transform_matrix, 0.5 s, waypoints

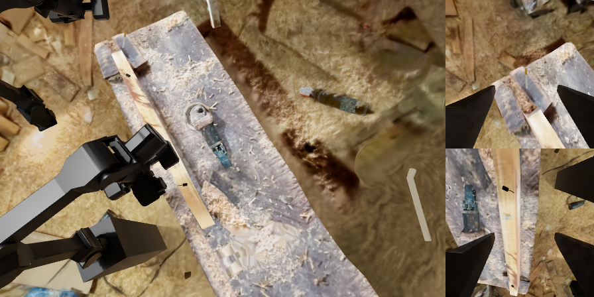R 270 -176 193, 17 14 -98, -98 1 -17, 84. L 329 400 191, 39 42 -82, 84 -53 12, 86. Camera 353 -416 860, 16 28 -95, 86 -50 0
right matrix: 0.013 -0.985 0.172 0.270 -0.990 0.011 0.137 -0.176 -0.137 -0.172 -0.975 0.193; gripper: 0.084
left matrix: 0.385 0.838 0.387 0.329 0.736 -0.532 0.420 0.400 0.557 0.123 -0.821 0.191; gripper: 0.086

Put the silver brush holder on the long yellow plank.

done
